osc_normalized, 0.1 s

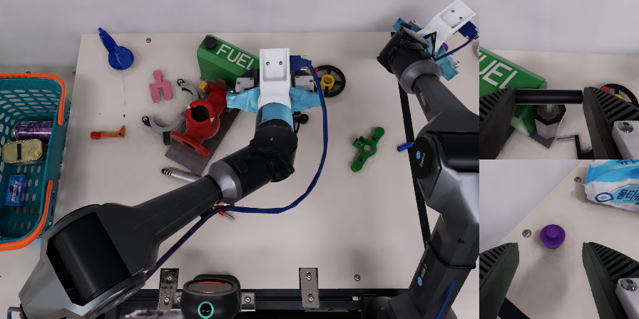R 563 -455 53, 46 -65 -60, -81 -59 1, 59. L 446 -78 135, 84 -8 -54, -4 -100 9, 64. Camera 106 -15 709, 28 1 -96, 0 -100 -1

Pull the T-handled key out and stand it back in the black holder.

[0.000, 0.000, 0.000, 0.000, 0.000, 0.000, -0.23, 0.000, -0.004, 0.000, -0.014, 0.000, -0.016, -0.69]
